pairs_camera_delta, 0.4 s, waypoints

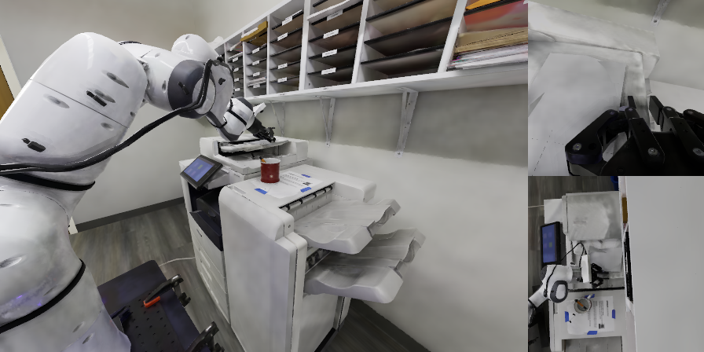R 43 -200 966, 68 37 63, 66 4 -75, 27. Camera 289, 0 -94 -33

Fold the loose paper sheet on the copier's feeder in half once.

position x=-37 y=-4 z=+43 rotation rx=+1.2 ry=+0.0 rz=-0.3 grip=-1
